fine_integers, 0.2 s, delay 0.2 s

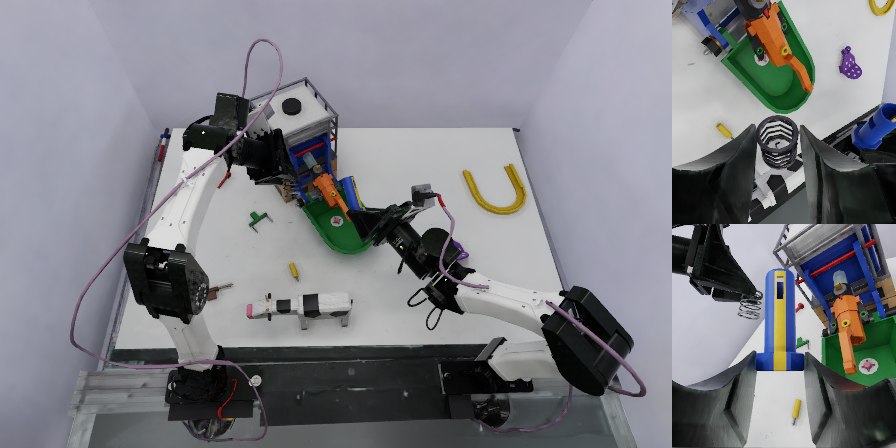R 304 -20 250, 80 59 10, 52 -62 -59, 38. L 394 135 256, 41 -56 -72, -13 -81 57, 35. Camera -169 60 981, 52 -3 -86, -3 -100 2
30358,-1992,24982,-16718,29,-14833,3783,39447,13524,25611,24535,108,5814,3509

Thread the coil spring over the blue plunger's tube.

30360,-1991,24989,-16716,30,-14833,0,41996,7792,29423,22335,-180,5959,0
